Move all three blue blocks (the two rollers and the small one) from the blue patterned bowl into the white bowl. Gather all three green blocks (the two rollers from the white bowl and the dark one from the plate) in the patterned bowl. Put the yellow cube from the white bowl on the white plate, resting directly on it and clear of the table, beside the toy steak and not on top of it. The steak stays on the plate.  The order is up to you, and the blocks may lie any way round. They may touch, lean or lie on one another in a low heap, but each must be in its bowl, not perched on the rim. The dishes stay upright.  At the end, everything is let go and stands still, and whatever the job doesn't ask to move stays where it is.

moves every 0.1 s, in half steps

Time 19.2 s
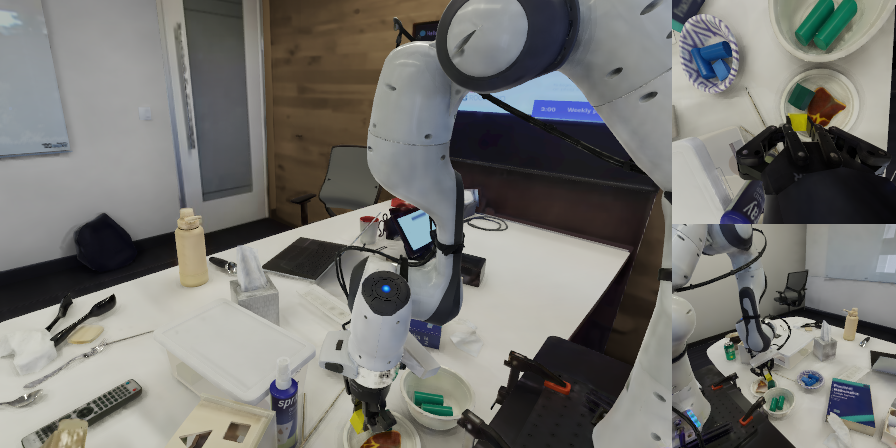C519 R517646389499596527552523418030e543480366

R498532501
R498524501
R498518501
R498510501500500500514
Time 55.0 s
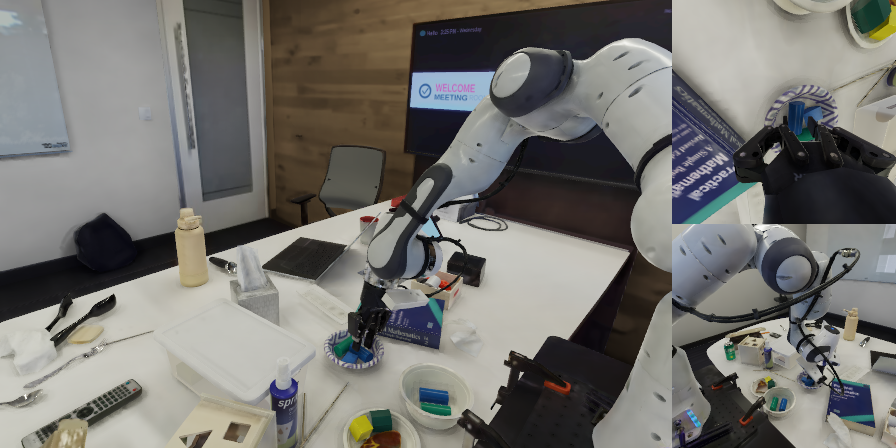C519 R520650446480596482425473439040e587497413

R488536502
R489526504
R491520505
R492512507
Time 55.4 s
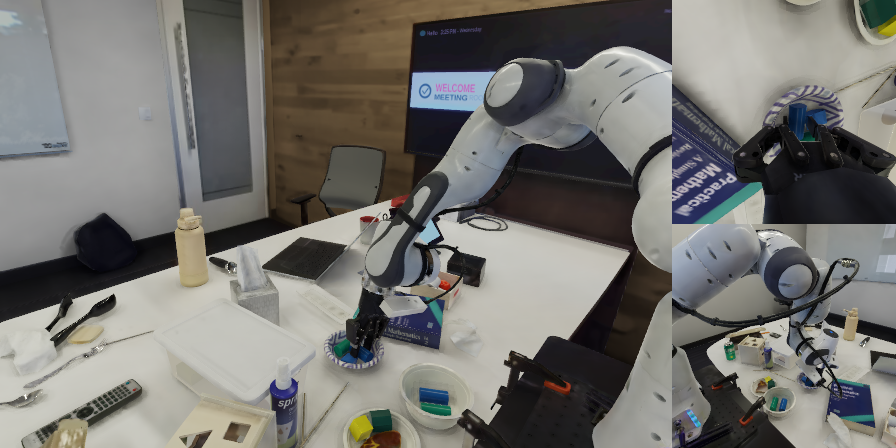C519 R520654446480596482425473439040e586500414

R495506507
R496506505503500501460
R495506503503500501460
R495504503502500499461
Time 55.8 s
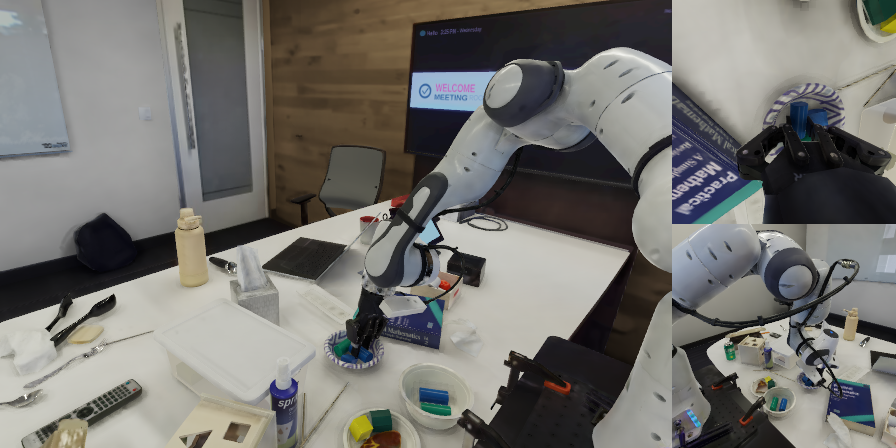C519 R519654446479596483425473439030e586500414

R498504501502500499470
R504488495499500498470
R512472489498500497470
R517438490
